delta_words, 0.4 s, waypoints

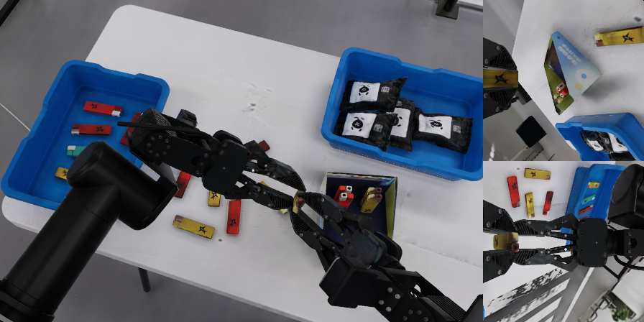R 94 667 248, -52 42 74, 48 -57 67, 23. L 81 700 285, 83 54 -14, 48 -57 67, 23. Camera 874, 0 90 44, 100 0 0

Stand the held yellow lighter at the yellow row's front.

R right 2 up 2 near 3 tipaway 0 close 11 L left 5 up 3 away 1 tipaway 0 open 14
